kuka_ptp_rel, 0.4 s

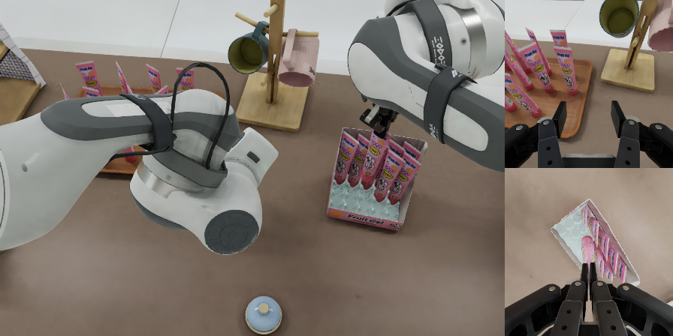R joints 64 9 -41 -100 3 108 -26, 544 -159 224, 2 -3 -100, 77 -63 3, 5. L joints -19 -1 -26 -133 89 137 -120, 542 131 159, 83 20 -52, 21 -98 -4, 57. Camera 2 2 851, 57 7 -82, 12 -99 -1

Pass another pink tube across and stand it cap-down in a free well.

R: PTP_REL {A1 -0.57, A2 1.48, A3 0.11, A4 -1.10, A5 0.94, A6 2.16, A7 -0.55}
R: GRIP(0.3)
L: PTP_REL {A1 0.65, A2 5.29, A3 1.77, A4 2.91, A5 1.62, A6 -3.55, A7 -3.31}
L: GRIP(57.8)
